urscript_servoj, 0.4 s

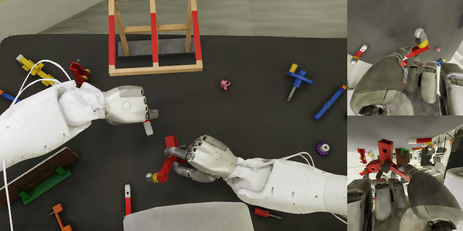R joints 80 -37 -36 96 -101 -57 3, 353 48 111, 10 83 -55, -72 -32 -62, 11, tips -44 -82 193, -43 -99 194, -28 -73 100, -8 -77 94, 10 -85 84. L joints 112 -42 -48 87 -120 -34 21, 474 122 130, 31 -22 -92, 26 -92 30, 14, tips -45 82 191, -45 104 190, -28 77 99, -7 79 94, 11 85 83. Camera 170 35 1015, 32 1 -95, 2 -100 0
servoj([1.3996, -0.6408, -0.6321, 1.6842, -1.7674, -0.9958, 0.0490]) # right
rq_move(226) # right
set_thumb([-0.044, -0.082, 0.193]) # right
set_index([-0.043, -0.099, 0.194]) # right
set_middle([-0.028, -0.073, 0.100]) # right
set_ring([-0.008, -0.077, 0.094]) # right
set_little([0.010, -0.085, 0.084]) # right
servoj([1.9564, -0.7374, -0.8445, 1.5241, -2.1000, -0.5960, 0.3692]) # left
rq_move(217) # left
set_thumb([-0.045, 0.082, 0.191]) # left
set_index([-0.045, 0.104, 0.190]) # left
set_middle([-0.028, 0.077, 0.099]) # left
set_ring([-0.007, 0.079, 0.094]) # left
set_little([0.011, 0.085, 0.083]) # left

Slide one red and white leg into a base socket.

servoj([1.0842, -0.7004, -0.3250, 1.6464, -2.0363, -1.0294, 0.0887]) # right
rq_move(255) # right
set_thumb([-0.044, -0.081, 0.193]) # right
servoj([1.9406, -0.6930, -0.8116, 1.5739, -2.2210, -0.6711, 0.2744]) # left
rq_move(255) # left
set_thumb([-0.045, 0.081, 0.191]) # left
